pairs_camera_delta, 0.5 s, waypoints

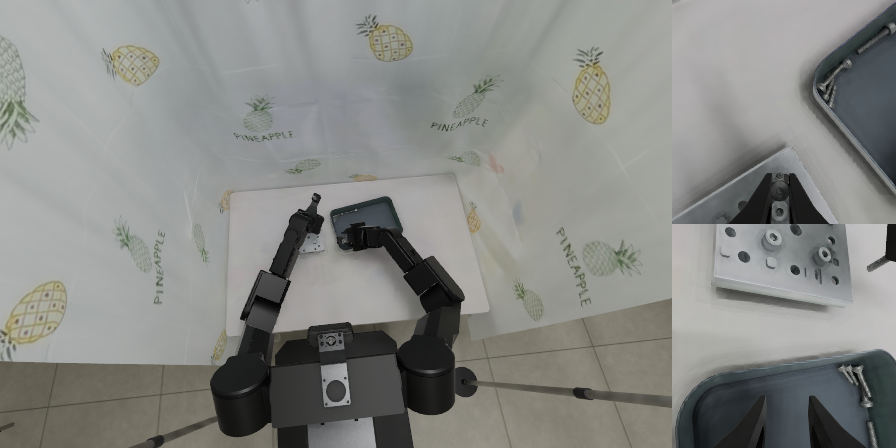R 32 48 1316, -62 2 78, -10 -99 -6, 23. L -80 -15 1308, 23 -8 97, 92 36 -18, 9. Camera 1292, -2 -40 -92

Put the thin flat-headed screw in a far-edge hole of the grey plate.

R: position x=-8 y=-3 z=-5 rotation rx=+0.6 ry=-1.0 rz=-0.3 grip=+1 | L: position x=+0 y=+10 z=+7 rotation rx=-0.8 ry=-0.7 rz=+0.1 grip=-6
